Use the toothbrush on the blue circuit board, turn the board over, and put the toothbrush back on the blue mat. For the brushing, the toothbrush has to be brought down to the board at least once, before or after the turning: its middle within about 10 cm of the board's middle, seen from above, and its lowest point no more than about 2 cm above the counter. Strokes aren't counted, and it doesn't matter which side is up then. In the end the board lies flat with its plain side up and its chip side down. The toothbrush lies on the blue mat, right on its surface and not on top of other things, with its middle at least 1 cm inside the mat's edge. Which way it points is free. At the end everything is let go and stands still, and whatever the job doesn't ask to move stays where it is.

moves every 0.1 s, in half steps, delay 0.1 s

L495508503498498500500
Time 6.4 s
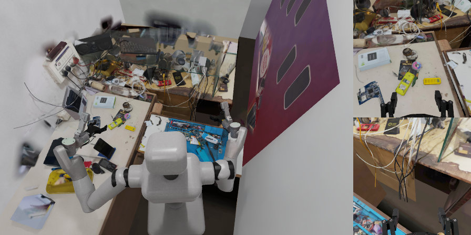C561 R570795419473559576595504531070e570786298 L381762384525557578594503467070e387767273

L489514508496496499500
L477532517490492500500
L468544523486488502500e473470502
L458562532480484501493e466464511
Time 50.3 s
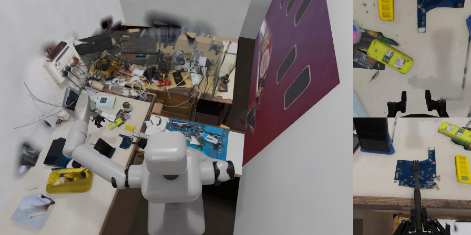C561 R428820374427567515520500598011e546783326 L364804407500600500472500404035e375720331

R489498502
R517502497
R534502493
R536504492e542500505
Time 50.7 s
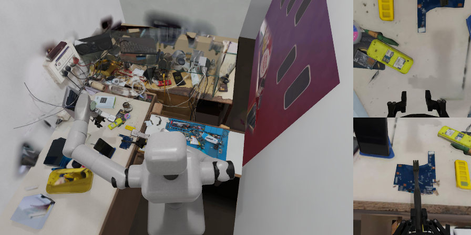C561 R428819374427566516520499598011e545783328 L364804407500600500472500404035e375720331

R530504493e535498508
R518504499
R508504501
hold
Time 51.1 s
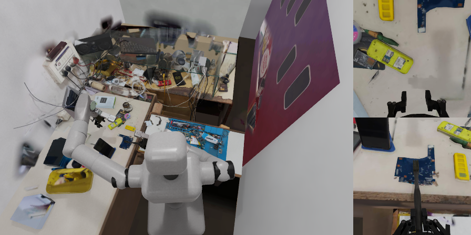C561 R432819373427567515520499598011e551783328 L364804407500600500472500404035e375720331

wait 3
R504494501
R506486501
R520464501500502502490
R536450502497504504490
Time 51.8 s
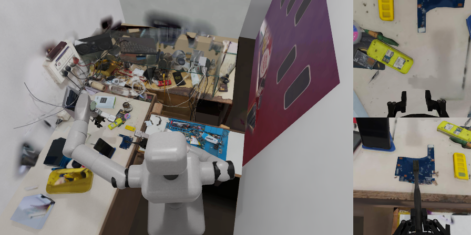C561 R433817373427567515520499598011e552783328 L364804407500600500472500404035e375720331

R565452509492512513490
R589460516487518520490
R614484525482528523490e590510421
R623498528479534527490
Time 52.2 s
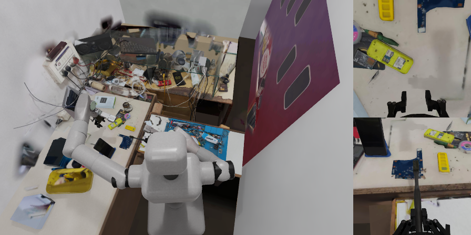C561 R447807376422559519529509595011e563784321 L364804407500600500472500404035e375720331

R632510525480540525490
R631512519482542521490
R629512507485542516490
R630512501486542510490
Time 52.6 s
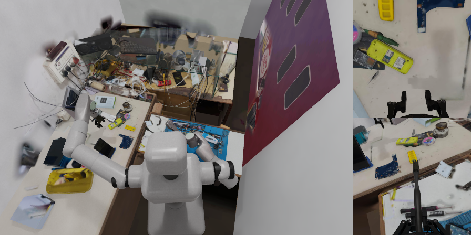C561 R472806382419548535551526582011e576783300 L364804407500600500472500404035e375720331

R629510491489542504490
R628510484492540501490e514460375
R626510470494538497490e508450376
R627508464495538493490
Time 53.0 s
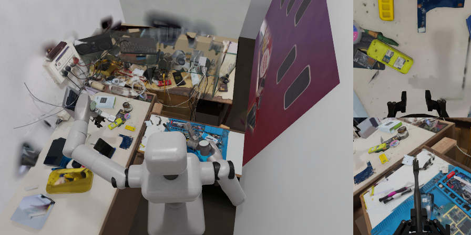C561 R498806382431547555571532562011e582776277 L364804407500600500472500404035e375720331

R623508451498532489490
R622508447498528486490
R621512439499524482490
R618512434503520480490
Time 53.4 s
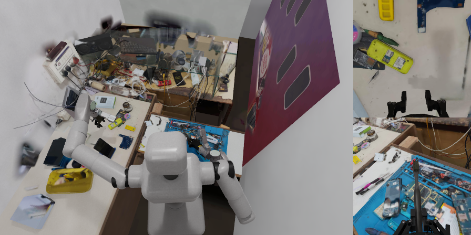C561 R523806375449551569586525544011e584762257 L364804407500600500472500404035e375720331

R570514453500510488490
R520514475495502495490
R501502496
hold
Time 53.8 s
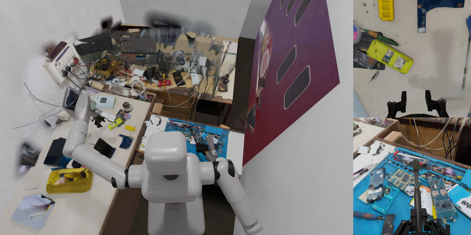C561 R535808368458554573590519539011e586750247 L364804407500600500472500404035e375720331

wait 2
R523500485501502496490
R545502473501506492490
R555510462502506490490
R533506473497504491490
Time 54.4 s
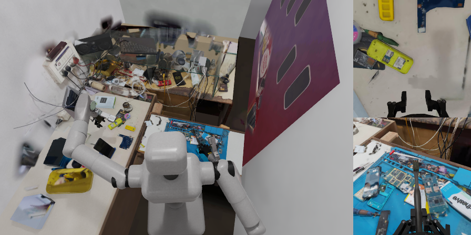C561 R542808365462553576592514537011e588744245 L364804407500600500472500404035e375720331

R535508473499504492490e531450499
R525504486501502494490e530462505
R508508487
R503502496
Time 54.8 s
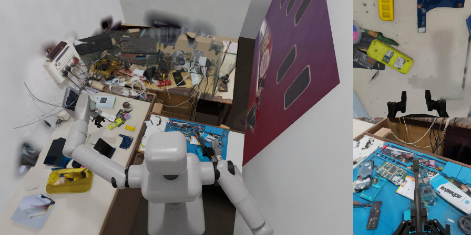C561 R546808362465554576593511535011e591737244 L364804407500600500472500404035e375720331

hold
hold
hold
R520506487499502496490
R541512474500504490490
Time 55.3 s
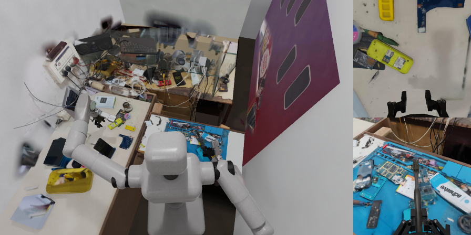C561 R547809361465555576593511535011e591736243 L364804407500600500472500404035e375720331

R550518468500504488490
R549520463498504488490
R553536458500502488490e464484474
R556552454500502490490e457498475
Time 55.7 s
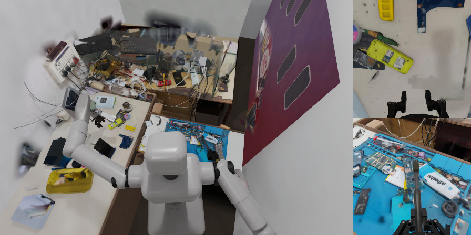C561 R556812356470556577594503534011e589730241 L364804407500600500472500404035e375720331

R546558465499506494490
R524552478
R508538491
R502526498e480526497
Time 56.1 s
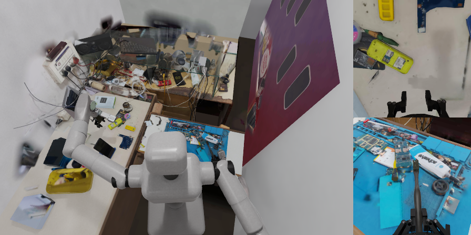C561 R563822349474557578595499533011e584732238 L364804407500600500472500404035e375720331

R498514502e477522494
R502508502
hold
hold
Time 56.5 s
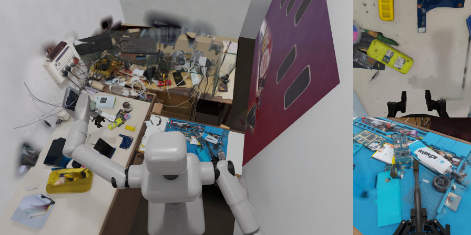C561 R563825349474557578595499533011e581735238 L364804407500600500472500404035e375720331

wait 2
R498500502500500500515
R498500500500500500515
R500500500500500500513
hold
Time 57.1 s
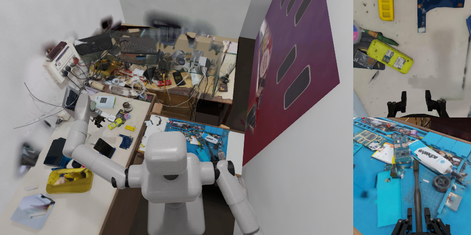C561 R563825349474557578595499533023e581735238 L364804407500600500472500404035e375720331

hold
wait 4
R500492502
R500484502
R508466511
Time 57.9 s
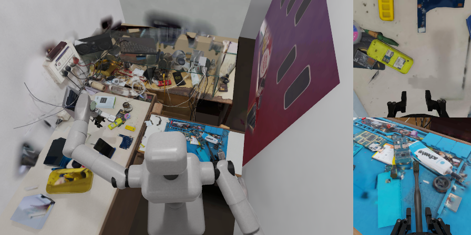C561 R563824350474557578595499533025e581735238 L364804407500600500472500404035e375720331

R515454523
R525440545e496506499
R533436558e497522506
R539434569
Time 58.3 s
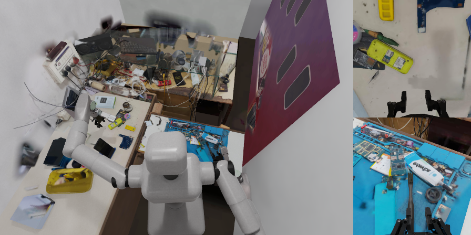C561 R567815355473558577594500533025e582734238 L364804407500600500472500404035e375720331

R536440567
R525456549
R515470533e504526513
R506486515e495520505
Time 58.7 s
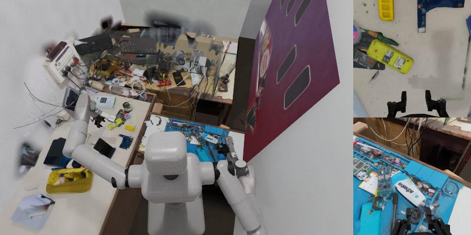C561 R573805366474558577595500533025e585738241 L364804407500600500472500404035e375720331

R505492509
hold
hold
hold
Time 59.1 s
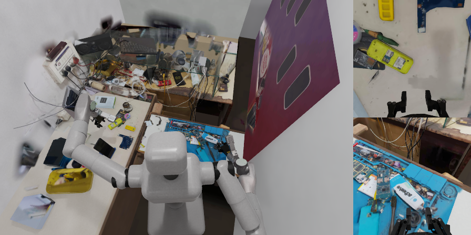C561 R573804367473557578594499533025e585740241 L364804407500600500472500404035e375720331

hold
hold
hold
hold
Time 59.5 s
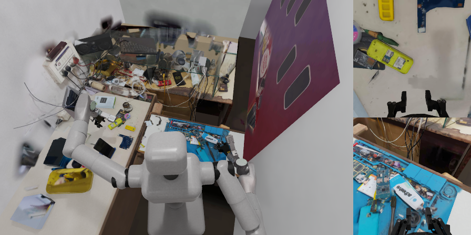C561 R573803367474557578595499533025e585740241 L364804407500600500472500404035e375720331

hold
hold
hold
hold
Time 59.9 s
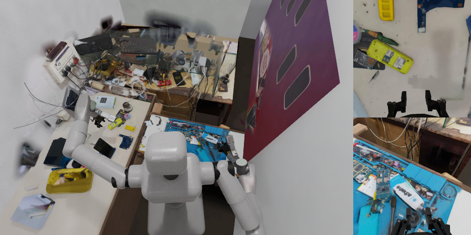C561 R574803367474557578595499533025e585740241 L364804407500600500472500404035e375720331

hold
hold
hold
hold
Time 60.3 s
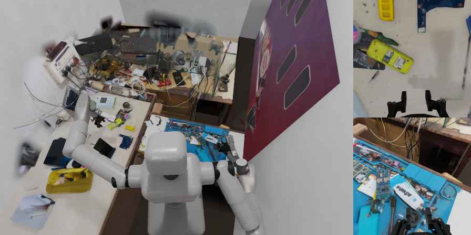C561 R574803367474557578595499533025e585740241 L364804407500600500472500404035e375720331

done
